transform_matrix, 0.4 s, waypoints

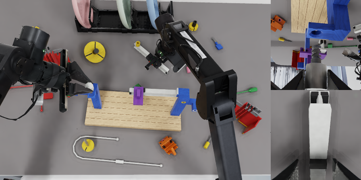R 511 -107 19, 19 17 -97, -71 70 -2, 34. L 284 109 243, 9 -70 -71, 99 11 1, 20. Camera -5 9 853, 42 -4 -91, 0 -100 4
right matrix: -0.678 -0.712 0.186 0.511 -0.692 0.702 0.167 -0.107 -0.249 -0.015 -0.968 0.019; gripper: 0.034
left matrix: -0.074 0.994 0.086 0.284 0.705 0.113 -0.700 0.109 -0.705 0.009 -0.709 0.243; gripper: 0.020

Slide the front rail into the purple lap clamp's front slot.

right matrix: -0.679 -0.712 0.178 0.511 -0.692 0.702 0.166 -0.107 -0.243 -0.010 -0.970 0.018; gripper: 0.000
left gripper: 0.000
